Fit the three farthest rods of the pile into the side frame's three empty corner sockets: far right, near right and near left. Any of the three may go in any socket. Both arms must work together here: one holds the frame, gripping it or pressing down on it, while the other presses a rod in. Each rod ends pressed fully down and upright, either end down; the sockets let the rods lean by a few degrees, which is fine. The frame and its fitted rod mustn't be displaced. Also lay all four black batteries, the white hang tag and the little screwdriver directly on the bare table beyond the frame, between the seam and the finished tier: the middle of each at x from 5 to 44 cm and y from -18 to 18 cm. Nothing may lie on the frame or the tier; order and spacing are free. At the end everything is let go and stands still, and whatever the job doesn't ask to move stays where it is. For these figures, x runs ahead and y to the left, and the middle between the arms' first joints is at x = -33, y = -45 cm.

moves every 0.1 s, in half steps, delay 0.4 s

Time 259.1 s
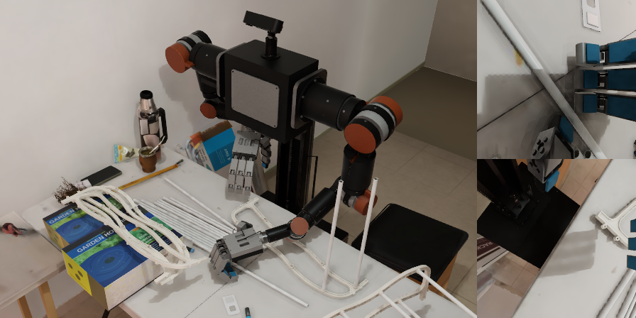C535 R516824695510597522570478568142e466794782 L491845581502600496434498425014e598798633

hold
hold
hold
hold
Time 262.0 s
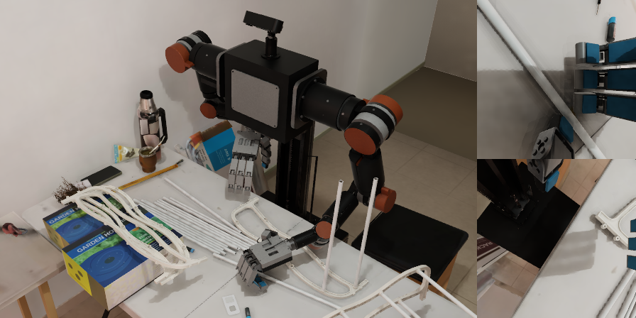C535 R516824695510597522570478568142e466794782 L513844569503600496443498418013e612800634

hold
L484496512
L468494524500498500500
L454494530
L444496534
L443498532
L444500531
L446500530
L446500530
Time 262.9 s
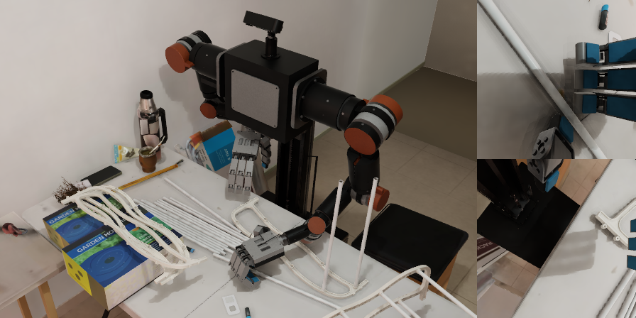C535 R516824695510597522570478568142e466794782 L503844576503600495443498418013e604798639

L456500526
L465498521
L481502509e495500494
L496504501e511506485
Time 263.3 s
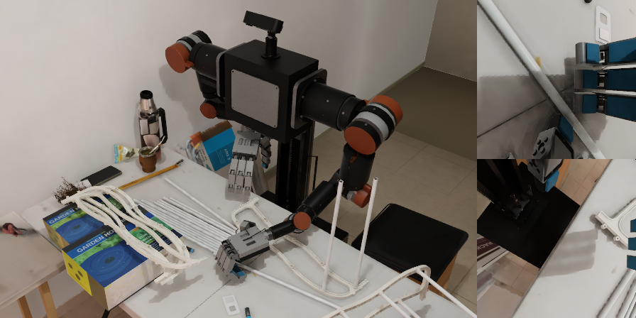C535 R516824695510597522570478568142e466794782 L493844581503600495443498418013e596796643

L500504503
L500504500
hold
hold
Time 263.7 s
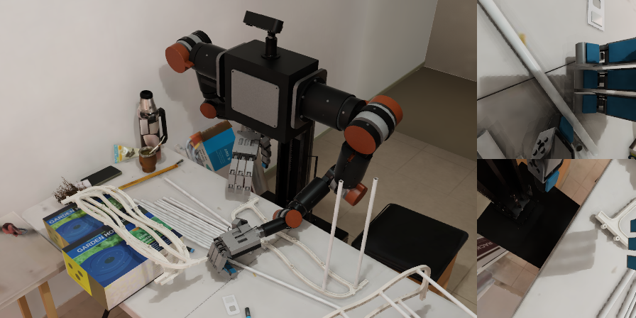C535 R516824695510597522570478568142e466794782 L488845584503600496443498418013e591794644

hold
hold
L500500500499500499486
L500500500499500499486
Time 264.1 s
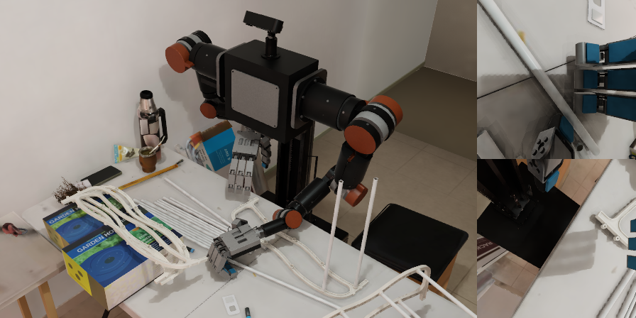C535 R516824695510597522570478568142e466794782 L488845584502600496443498418013e591795644

hold
hold
hold
hold
hold
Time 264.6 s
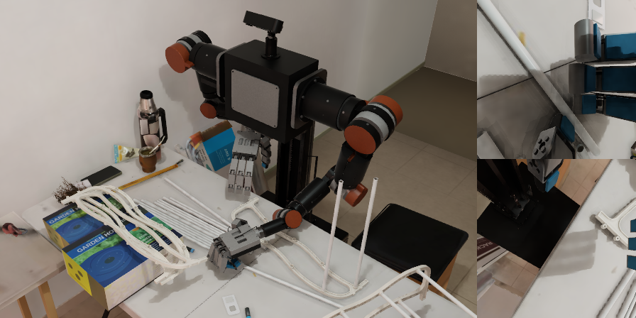C535 R516824695510597522570478568142e466794782 L488845584503600495443498418000e591795644

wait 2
L501482501
L501464501
L511452525483514508500
L521442548465528515500
L529444560462534518500e580508506
L531442561459536518500e584508495
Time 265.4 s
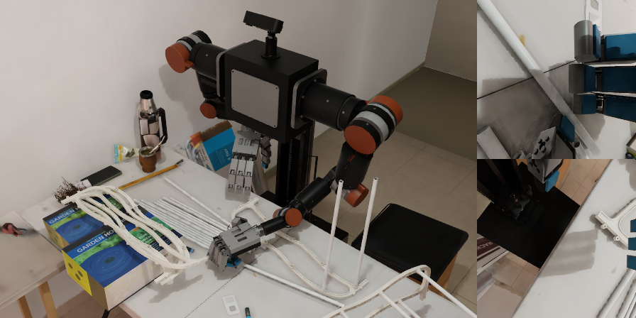C535 R516824695510597522570478568142e466794782 L489839585501600492441495419000e597796644

L532440563459536518500
L530440564459536518500
L529446560458536516500
L528448558457536515500
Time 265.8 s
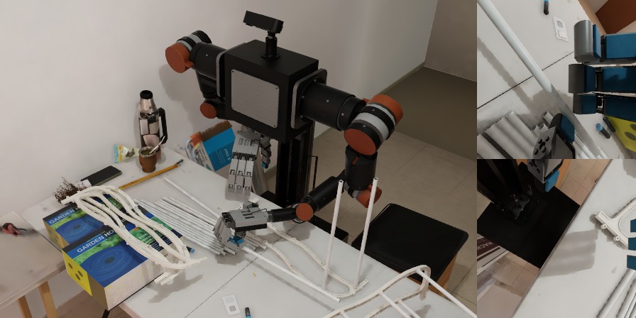C535 R516824695510597522570478568142e466794782 L495825598482591464426463444000e611797644

R500522500 L522468545454536512500
R500542500 L518486532452538506500
R499548501 L512498522450536501500
R499548501 L508506515450534501500
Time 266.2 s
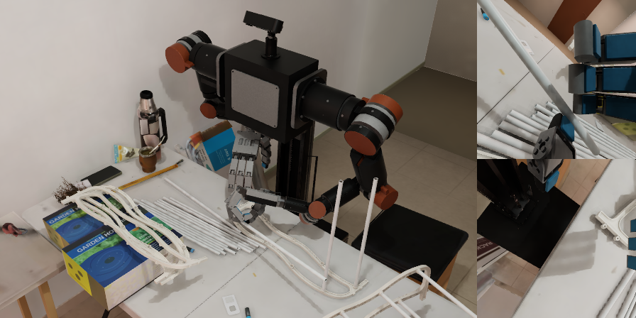C535 R516824695510597522570478568142e466794782 L500814610460574446422442478000e622797638

R499534501 L508508515450536501500
R500520500 L508508515449536503500
R500514500 L506506513450534501500
R500510500 L508506515450534501500
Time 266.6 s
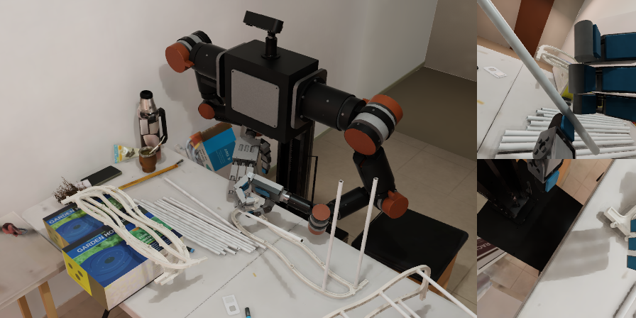C535 R516835696510597522570477568142e464795781 L503813616439546436425441530000e627797621

R500506500 L506506513450534501500
R500506500 L506506513453532502500
L505502509466524501500
L504502504479516500500
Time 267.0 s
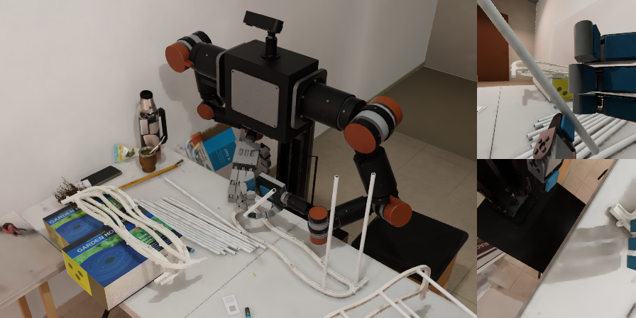C535 R516838696510597522570478568142e463795781 L505815620421520442439460569000e625795606

L501500501489508502500
hold
hold
hold
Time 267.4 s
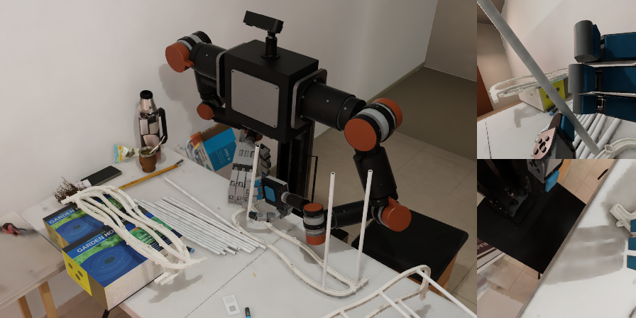C535 R516838695510597522570478568142e463795780 L506815621412507453452477585000e623793598

L497502500497500500500e496502501
L489506497493504501500e483504505
L479510495486512502500e464508508
L471514491480516502500e450510513
L467518490477518502500e438510518
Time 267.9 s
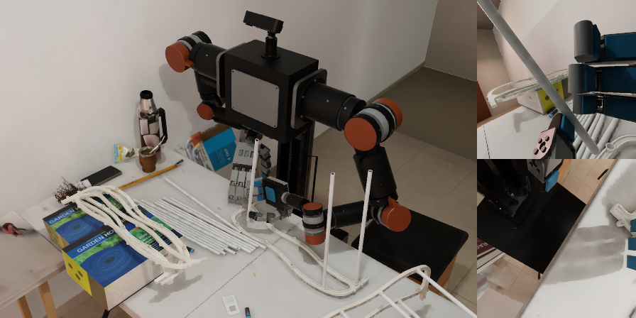C535 R516838695510597522570478568142e463795780 L505816621412506454453480586000e620794597

L466520492479522500500e429508520
L470520497480524496500e422504521
L476518503485524492500e418498522
L481512512492526491500e415492522
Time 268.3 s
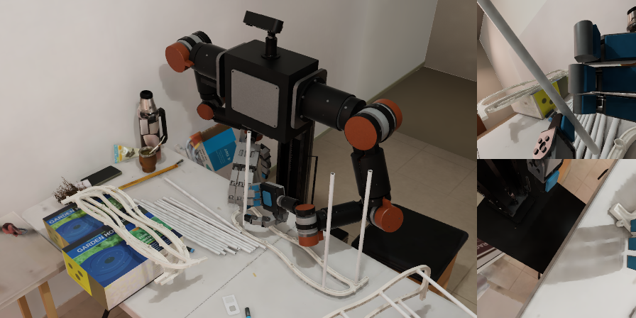C535 R516838695510597522570478568142e463795780 L500819620407499464464492593000e611795600

L486504520496528490500e419486521
L493498525501526489500e424482520
L498490528505524490500e435482520
L503486530508522491500e445482517
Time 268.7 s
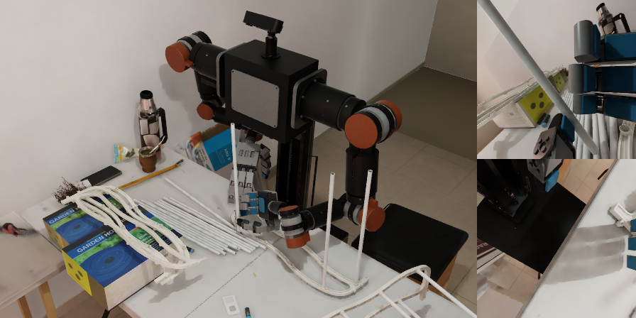C535 R516838695510597522570478568142e463795780 L496824621401501484485505599000e595795604

L503486524507516493500e462486512
L502490514504508496500e480492507
L501496504e494498503
hold
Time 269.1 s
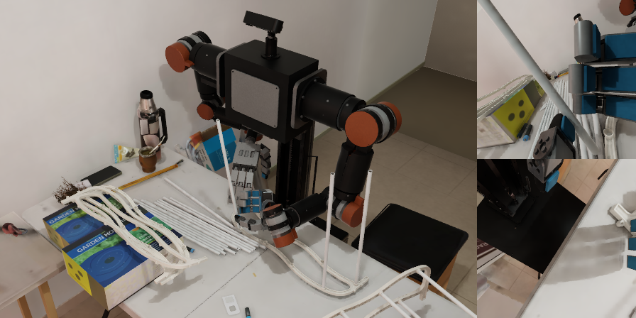C535 R516838695510597522570478568142e463795780 L496823628401510505505502600000e581792608

hold
hold
hold
L494508511500500497500
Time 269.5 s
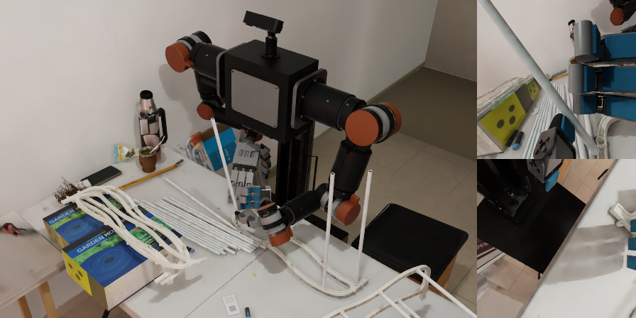C535 R516838695510597522570478568142e463795780 L496822629401512508509500600000e576790610

L487516522502500496500
L487516525503500495500
L489518523502500493500e495494488
L492514515e503494479
L497510505
L497506503
hold
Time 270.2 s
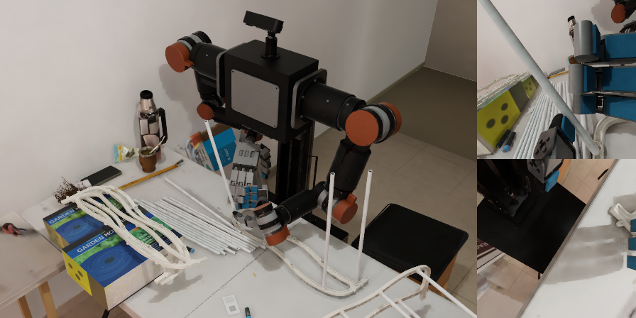C535 R516838695510597522570478568142e463795780 L493825634402516508508498600000e575789610

hold
hold
L499502501
L497504500
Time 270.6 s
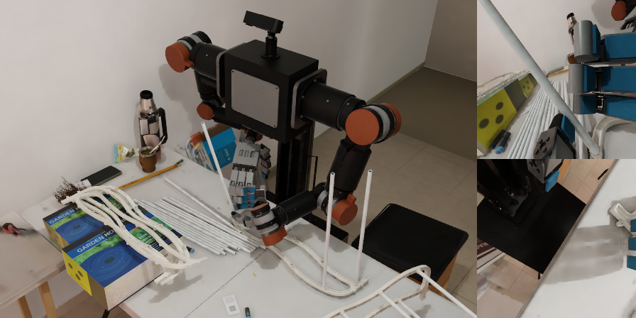C535 R516838695510597522570478568142e463795780 L493827635402516508508499600000e575789609

L499502501
L499504501
Le504498486
Le504498486
hold
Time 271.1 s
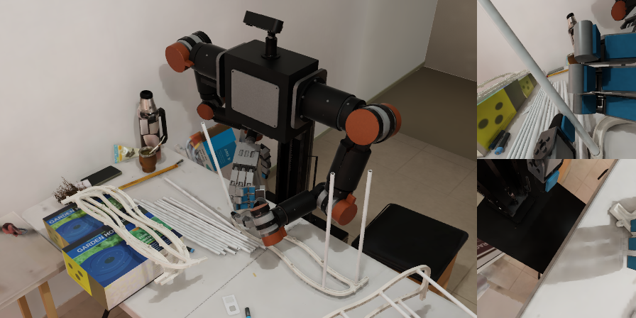C535 R516838695510597522570478568142e463795780 L492827635402516509508499600000e575788608

hold
hold
hold
hold
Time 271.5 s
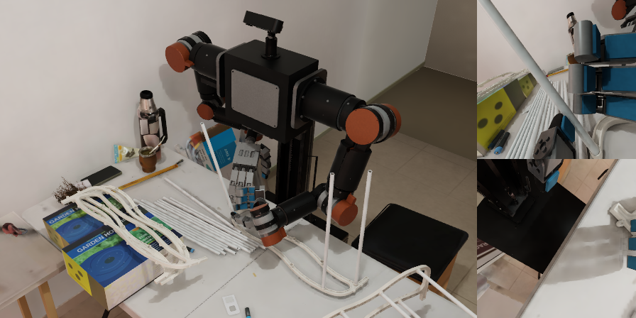C535 R516838695510597522570478568142e463795780 L492828635402516509508499600000e576788607

hold
L500502500
L499502501
L499502501
hold
Le502498490
Le502498490
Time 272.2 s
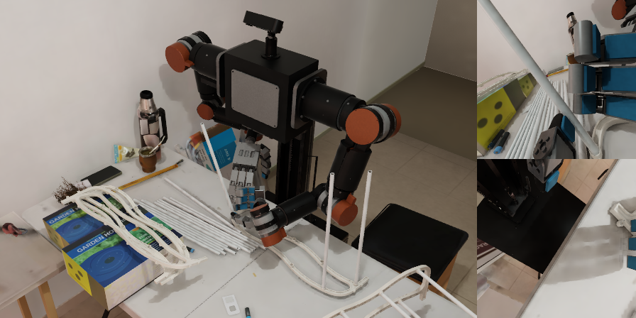C535 R516838695510597522570478568142e463795780 L492828635402516508508499600000e576788607

hold
hold
hold
hold
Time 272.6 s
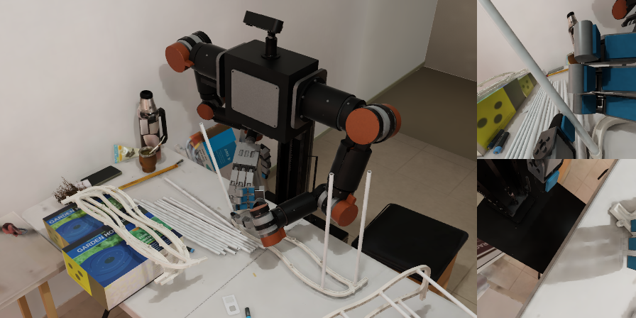C535 R516838695510597522570478568142e463795780 L492828636402516509509499600000e576788606

hold
hold
L501500499498500504500
L503500500498500510500
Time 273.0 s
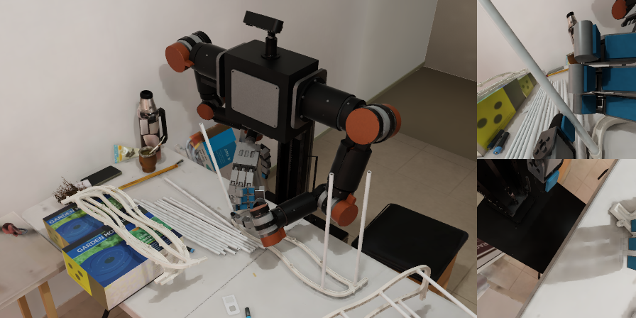C535 R516838695510597522570478568142e463795780 L492828636402516508508499600000e576788606

L505500503495500512500
L508500503494500514500
L508500503494500514500
L508502503494500514500
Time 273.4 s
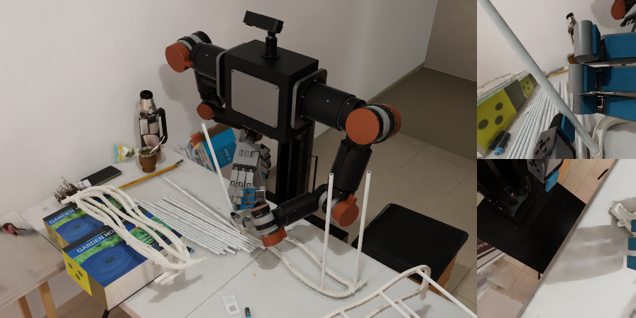C535 R516838695510597522570478568142e463795780 L492828635401513508508500600000e578789606

L508502503495500512500
L508502503494500511500
L505502503495500507500
hold
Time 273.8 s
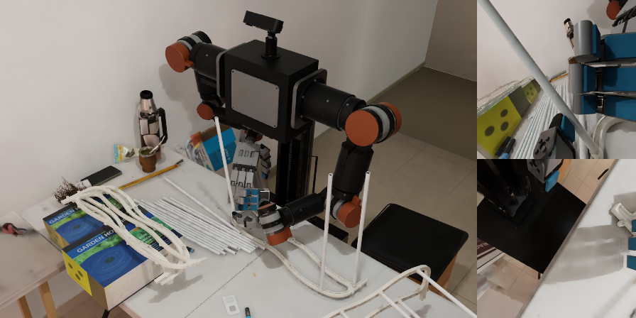C535 R516838695510597522570478568142e463795780 L494828636400503508508506600000e583792608

hold
hold
L501502501500502503500
L504504502498500504500
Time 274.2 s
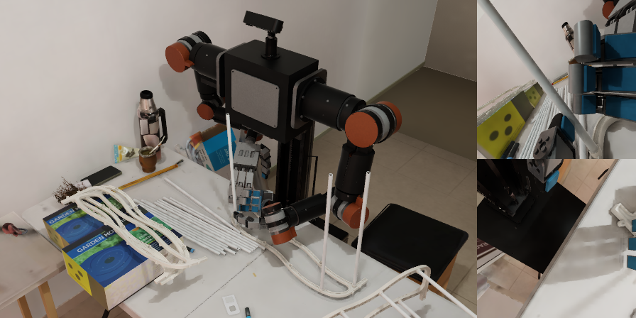C535 R516838695510597522570478568142e463795780 L495828637400498508508509599000e587794609

L503506500
L501506501498502504500
L501504501
L501504501
L500504500
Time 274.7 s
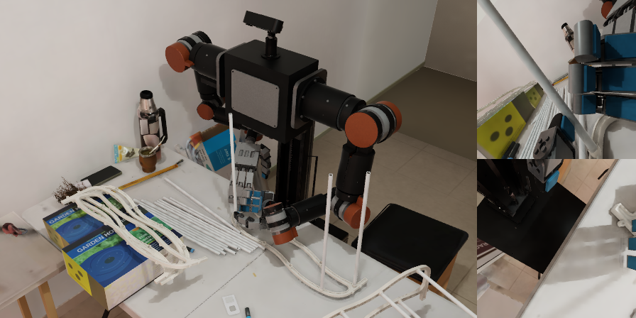C535 R516838695510597522570478568142e463795780 L495829637400496508508510599000e588794609

L500504500
hold
hold
hold
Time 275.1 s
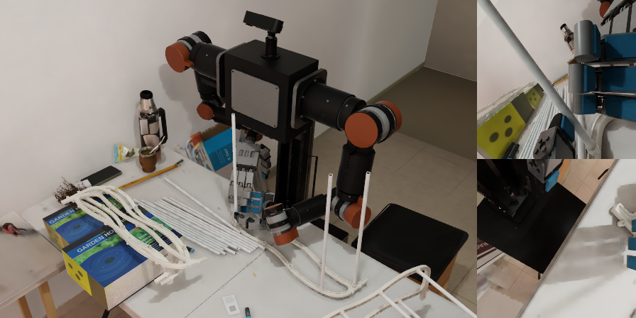C535 R516838695510597522570478568142e463795780 L495830637401495509508510599000e589794609

hold
L500500500500500500520
L500500500500500500520
L500500500500500500509
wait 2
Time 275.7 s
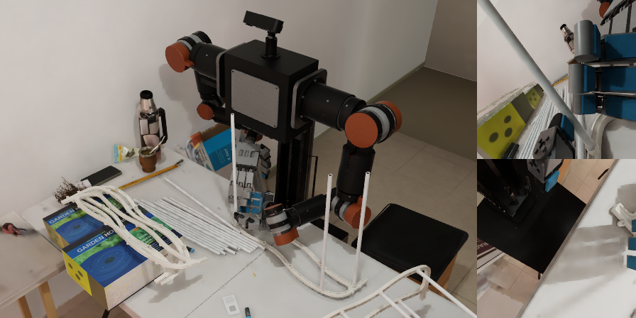C535 R516838695510597522570478568142e463795780 L495830637400495508508510599013e589794609

hold
L511498501
L522496504
R500492500 L532486503
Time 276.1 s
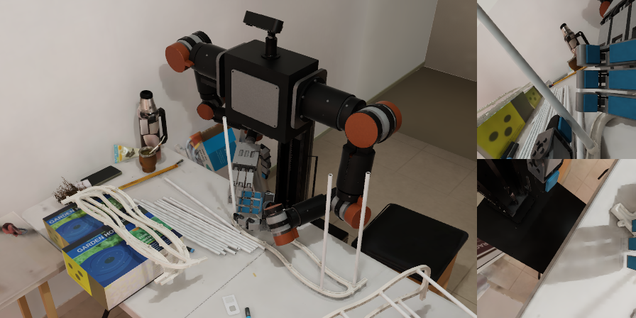C535 R516838695510597522570478568142e463795780 L495830637400495508508510599017e590795609

R500484500 L538474501
R500468500 L538468498
R500456500 L538466498
R501444499 L520482498
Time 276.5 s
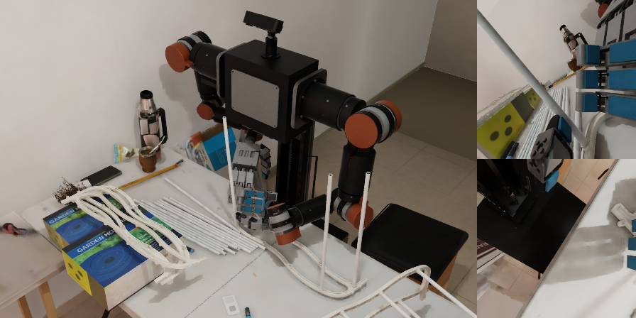C535 R516838695509597522570478568142e463795781 L500828637400495508508510599017e593795609

R501432499
R503460500
R503492500
hold
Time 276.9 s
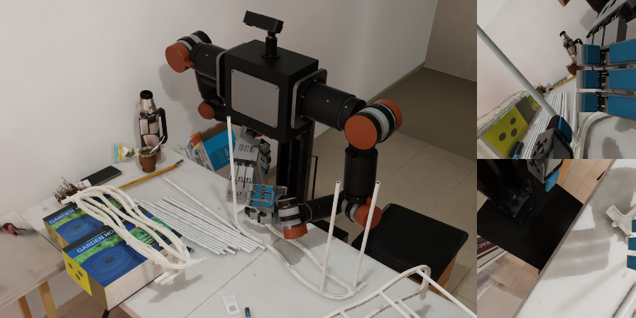C535 R516829695509597522570478568142e464795781 L507822637400495508508510599017e598797609

hold
R495500497e500500500
R475504490504504502500e497500503
R451510482507508502500e494502503
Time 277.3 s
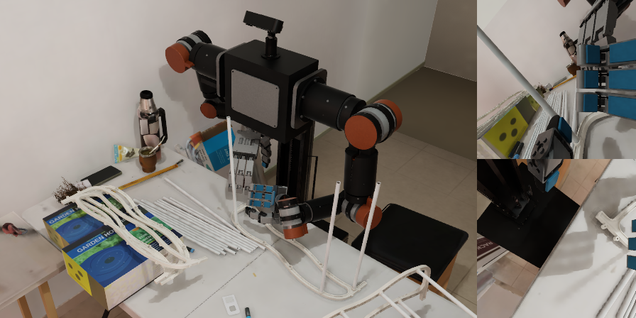C535 R516824695510597522570478568142e466794782 L507822637400495508508510599017e598797609

R431512473507510502500e487502504
R408514469508512503500e484504506
R388512468510514502500e484504509
R371510470510514505500e482504510
R358508476507516505500e481504512
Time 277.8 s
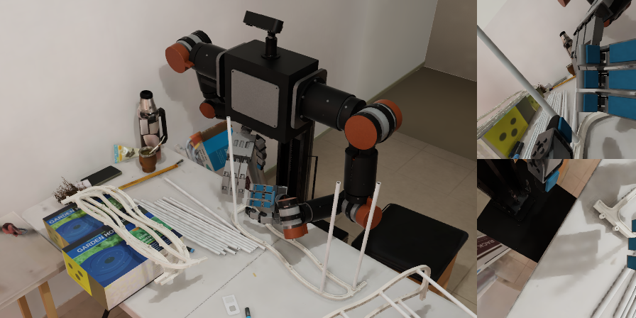C535 R503826691509596527574476562142e464794783 L507822637400495508508510599017e598797609

R348504483505518503500e481504514
R339500491504518504500e484502515
R336494502500520506500e485502516
R336488512500520508500e486502515
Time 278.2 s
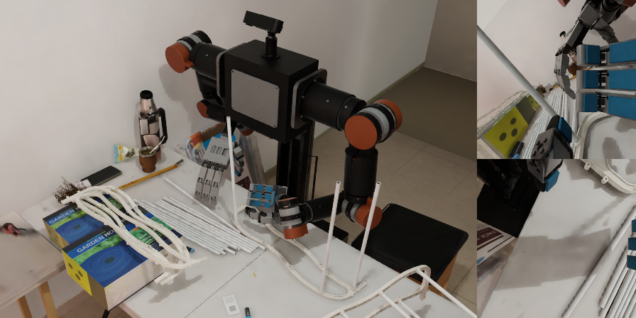C535 R478828685509594532581475553142e461795785 L507822637400495508508510599017e598797609

R340484522500518508500e489502512
R352478530497518508500e489502515
R368476535497518508500e491502514
R385478536497514508500e494500511
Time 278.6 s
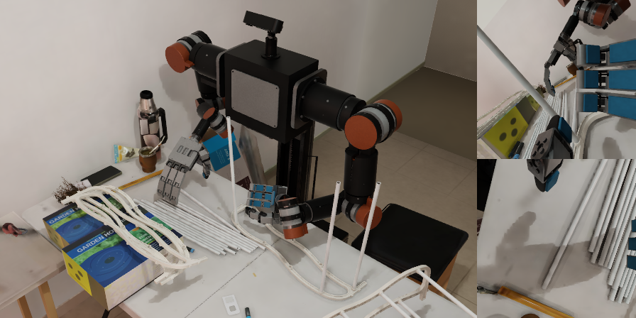C535 R437826686508594532589479540142e457796788 L507822637400495508508510599017e598797609

R407480534497512508500e497500511
R435484529498510507500e497500508
R464490516498504504500e498500504
R488496505e500500503
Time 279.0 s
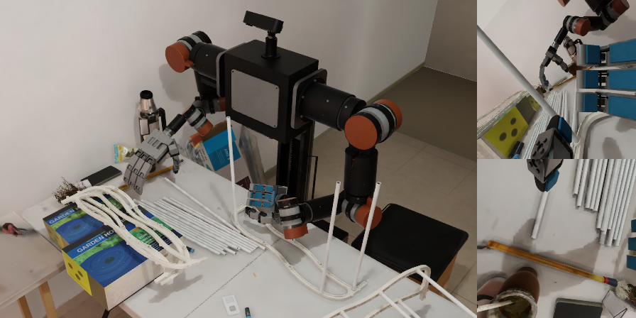C535 R409821694505596529595486529142e456796791 L507822637400495508508510599017e598797609

R499500501
hold
hold
hold
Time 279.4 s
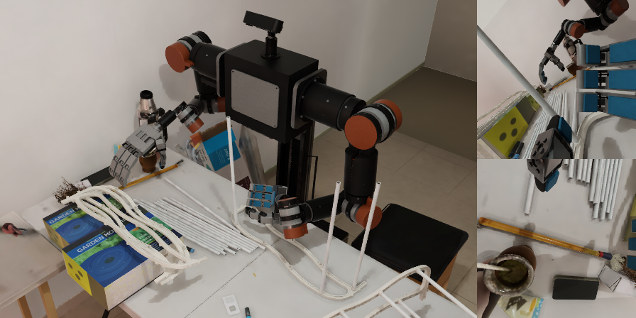C535 R403820697503596528596489527142e455796792 L507822637400495508508510599017e599797609

R495522494 L509498489511488498496
R491546487 L521494479522478494500
R488558487 L531494469530468492500
R487562485 L535492461537460491500
R491556490e484502501 L539492460539460489500
R493550493e481502503 L539492460539460489500
R495538497 L539492460537460491500
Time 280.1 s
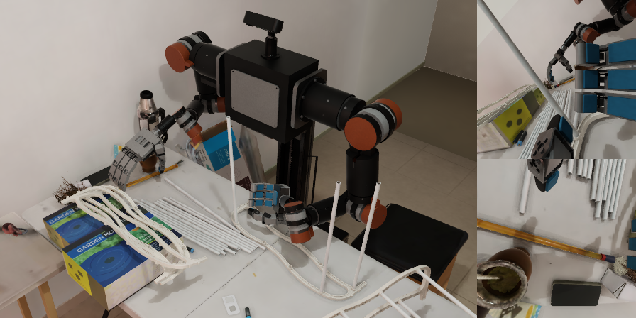C535 R401828694503596528596489527142e455796792 L510821632400499491491494599014e605798613

R499528501 L539492460537460491500
R512514492499500499500 L538492461539458489500
R524502484497498497500 L536492460539458489500e538494552
R531500478497494497500e489502497 L528494459539460489500e524494548
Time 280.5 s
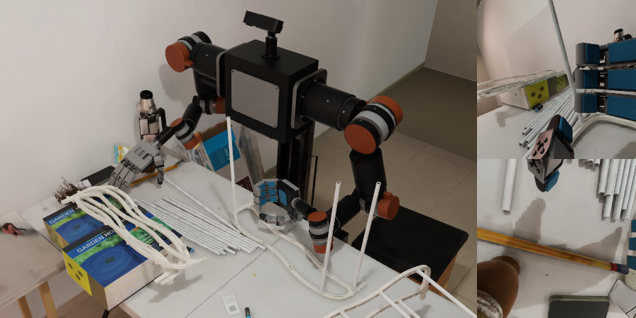C535 R400839692503596528596489527142e454796792 L519818623408514462460467586014e616800623

R532500476499494496500e485502495 L521498460539460489500
R530498476499494496500 L499502460539460489500
R533498474496496496500 L484508461540462488500
R532498476496496496500 L471510459540462488500
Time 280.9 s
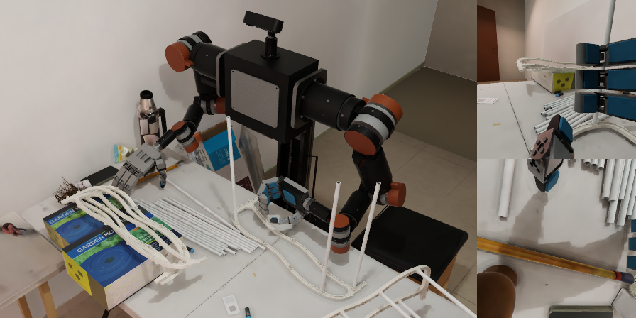C535 R405841688505596526595487529142e455796791 L527817612429540442430449550014e621799636

R532498476496494496500e492502494 L463512458540462488500
R534498475496496496500e488502492 L461512460540462488500
R534500475497496497500 L460512458540462488500
R536498471497496497500 L460512458539462489500
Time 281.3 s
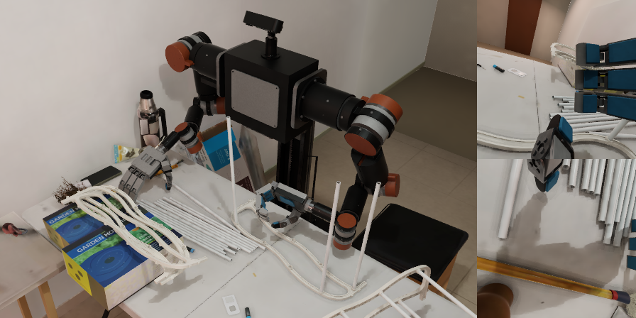C535 R412840683507597524593485533142e454797789 L523819603453565440416447508014e615798646

R538498471497496497500 L460512458540462488500e471492510
R541498468497496497500e494502481 L460510458540462488500e479496500
R541498468e490504477 L461512460538464488500
R543498467499496499500 L461510460539464489500
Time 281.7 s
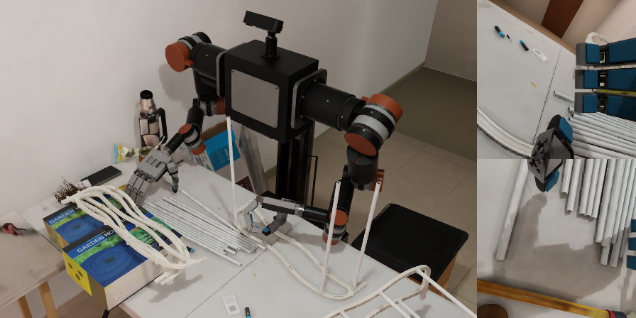C535 R420840677509597522592483536142e454797786 L514822594477586455415460466014e604796651

R546496464 L461510460539464489500e455492492
R546496464 L469508466530472489500e476500482
R549496465499498499500e492502467 L475504474520480493500
R549496465499496499500e482502468 L487500485510488496500
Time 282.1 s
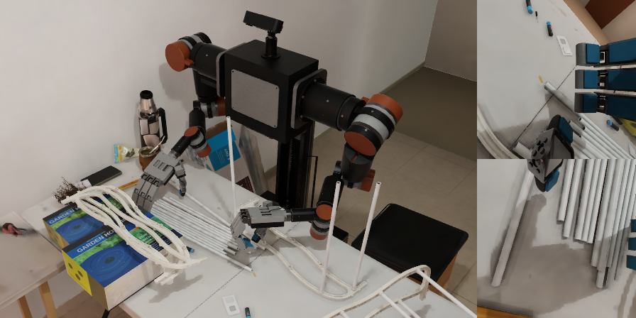C535 R429840671511597521590482538142e454797781 L506825586494597478425481437014e596794652

R543498464500494500500 L497498497e527514482
R543498464499494499500 Le544520474
R543496467499494499500
R541498468500492500500e482498465
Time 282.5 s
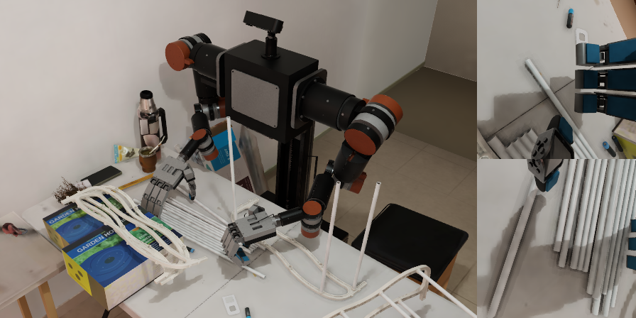C535 R439839663511597521590481540142e456797774 L501826581503600495436498423014e590793650

R540498467500492500500e472500463 Le530512479
R536496468500492503500 Le546518467
R539496468500490500500
R539498468500490500500
